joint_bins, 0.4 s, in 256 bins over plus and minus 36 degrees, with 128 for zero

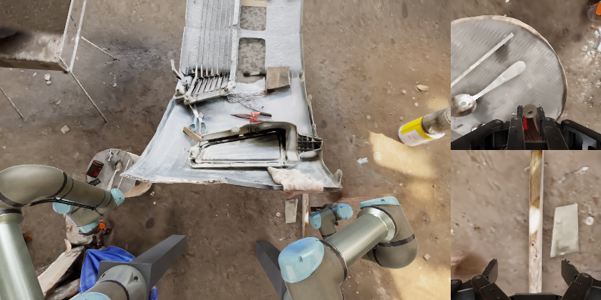R joints 23 31 69 -190 -90 -67, 275 -593 210, -1 0 -100, 0 100 0, 87. L joints 129 9 93 -214 -97 2, 340 689 421, 35 14 -93, -58 81 -9, 21. Camera 286 -15 1715, 21 1 -98, 7 -100 0

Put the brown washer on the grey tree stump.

128 128 128 128 128 128 255 127 133 122 129 128 127 0
